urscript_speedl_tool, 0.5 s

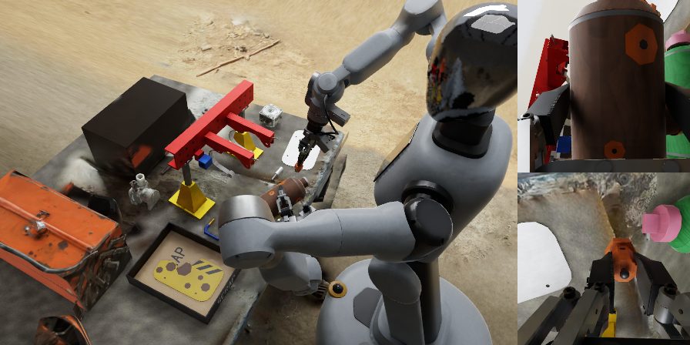R 153 1079 995, -22 97 -13, -55 -23 -80, 20. L 82 998 783, -9 20 98, 31 94 -16, 76. Camera 1189, 1 75 66, 100 -1 0

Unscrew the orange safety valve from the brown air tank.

speedl(in_tool([-0.046, -0.039, 0.078, 0.43, 0.14, 0.43]), a=5) # right
rq_move(255) # right
speedl(in_tool([0.000, -0.001, 0.000, 0.00, 0.00, 0.00]), a=5) # left
rq_move(165) # left
